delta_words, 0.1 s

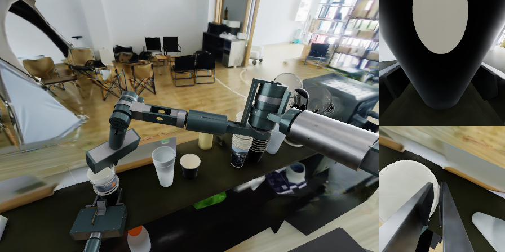R -272 482 449, -39 86 32, 65 0 76, 10. L -300 621 419, -9 7 99, 100 0 9, 70. Base. Head -20 35. Camera 654, 0 58 82, 100 -1 0

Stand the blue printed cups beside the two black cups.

R tipaway 0 close 7 L tipaway 0 close 3 B500500500 E500500
